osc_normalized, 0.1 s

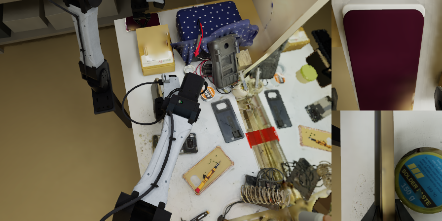R 215 164 85, -27 45 -85, 95 -1 -31, 15. L 217 585 43, 1 -4 -100, -4 -100 4, 97. Camera 185 -47 743, 6 27 -96, 98 -21 0

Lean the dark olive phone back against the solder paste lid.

[0.000, 0.000, -0.010, 0.000, 0.000, 0.000, 1.00, 0.000, -0.002, -0.022, -0.005, 0.006, -0.002, -1.00]
